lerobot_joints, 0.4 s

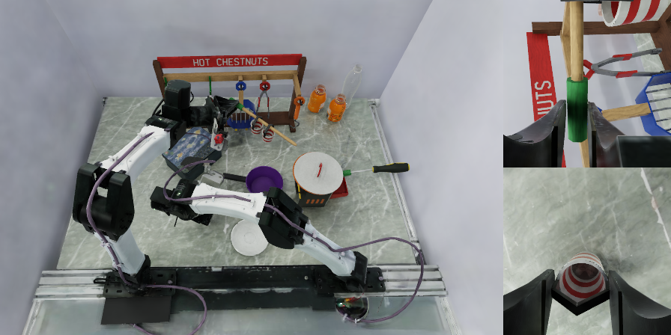R joints 71 143 126 -74 32 97, 212 138 42, 51 -18 -84, -42 -90 -7, 40. L joints -20 100 78 -2 52 101, 445 34 279, 29 -93 -24, -20 19 -96, 15. Camera -175 17 953, 52 -4 -85, -2 -100 3
{"right_j1.pos": 71.4, "right_j2.pos": 142.7, "right_j3.pos": 126.5, "right_j4.pos": -74.0, "right_j5.pos": 31.9, "right_j6.pos": 97.5, "right_grip.pos": 44, "left_j1.pos": -19.7, "left_j2.pos": 100.3, "left_j3.pos": 78.3, "left_j4.pos": -2.2, "left_j5.pos": 51.5, "left_j6.pos": 101.2, "left_grip.pos": 17}

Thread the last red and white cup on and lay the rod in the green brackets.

{"right_j1.pos": 71.5, "right_j2.pos": 134.5, "right_j3.pos": 121.2, "right_j4.pos": -70.8, "right_j5.pos": 32.1, "right_j6.pos": 98.0, "right_grip.pos": 29, "left_j1.pos": -19.7, "left_j2.pos": 100.3, "left_j3.pos": 78.3, "left_j4.pos": -2.2, "left_j5.pos": 51.5, "left_j6.pos": 101.2, "left_grip.pos": 0}
